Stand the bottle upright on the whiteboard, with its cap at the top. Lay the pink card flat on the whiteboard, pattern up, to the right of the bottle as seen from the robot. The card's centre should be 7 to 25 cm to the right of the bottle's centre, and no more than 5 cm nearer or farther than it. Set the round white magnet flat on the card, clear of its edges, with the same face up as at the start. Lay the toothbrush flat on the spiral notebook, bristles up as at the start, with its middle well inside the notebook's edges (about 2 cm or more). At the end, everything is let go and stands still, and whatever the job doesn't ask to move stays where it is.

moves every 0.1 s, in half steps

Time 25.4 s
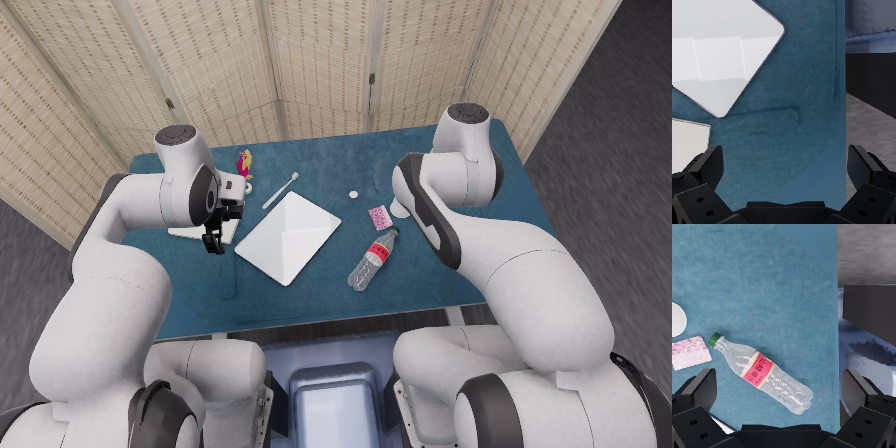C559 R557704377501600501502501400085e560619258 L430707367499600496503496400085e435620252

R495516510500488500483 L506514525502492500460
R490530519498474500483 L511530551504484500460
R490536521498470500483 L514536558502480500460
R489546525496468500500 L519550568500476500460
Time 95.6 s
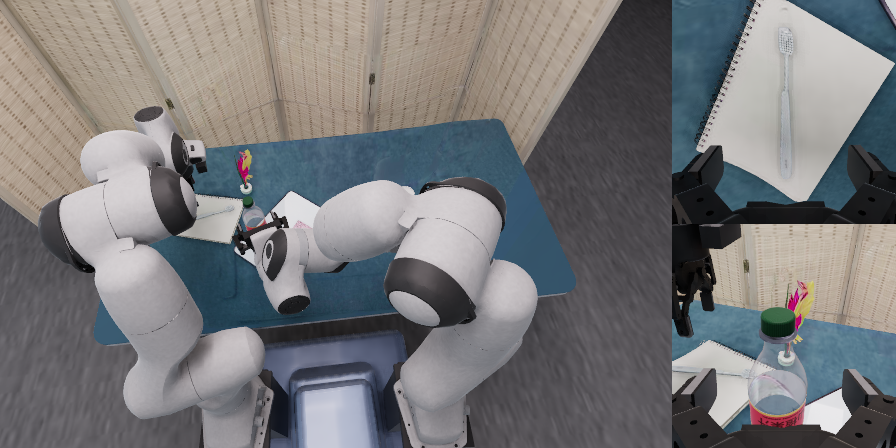C559 R443726392461534585591500542085e537616310 L386749429500600500531500405085e418626331

done
